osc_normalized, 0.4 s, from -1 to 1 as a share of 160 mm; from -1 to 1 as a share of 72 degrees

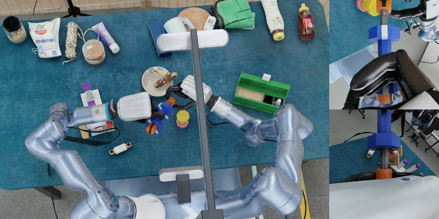R 379 7 167, -26 86 -44, 68 48 55, 26, tips -6 96 116, -22 115 143, -25 79 89, -39 79 74, -58 82 68. L 299 55 224, -31 -63 -71, 0 -75 66, 24, tips 3 97 119, 24 117 144, 24 77 86, 39 75 74, 56 75 66. Camera -133 70 1474, 35 -3 -94, -8 -100 0

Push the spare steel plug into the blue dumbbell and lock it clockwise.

[-0.128, 0.074, 0.095, 0.000, 0.000, 0.001, 1.00, 0.000, 0.000, 0.000, 0.000, 0.000, 0.000, 0.000, 0.000, 0.000, 0.000, 0.000, 0.000, 0.000, 0.000, 0.000, -0.001, -0.003, 0.001, 0.000, 0.000, 0.000, 1.00, 0.000, 0.000, 0.000, 0.000, 0.000, 0.000, 0.000, 0.000, 0.000, 0.000, 0.000, 0.000, 0.000, 0.000, 0.000]
